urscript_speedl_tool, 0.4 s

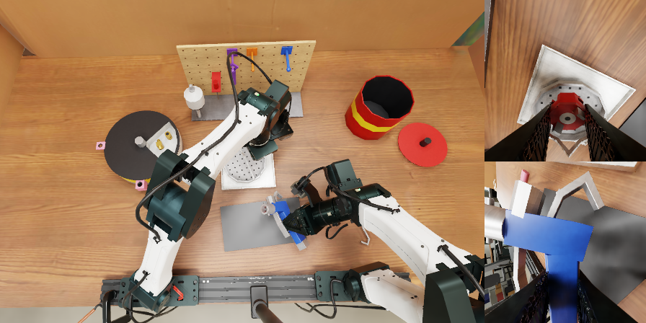R 113 738 91, -71 69 -14, 60 70 40, 28. L 33 735 297, 3 100 3, 47 1 -88, 37. Camera 801, -1 94 34, 100 1 0

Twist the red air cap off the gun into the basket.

speedl(in_tool([0.000, 0.000, 0.000, 0.00, 0.00, 0.00]), a=5) # right
rq_move(255) # right
speedl(in_tool([-0.002, 0.003, 0.029, 0.00, -0.01, 0.00]), a=5) # left
rq_move(255) # left
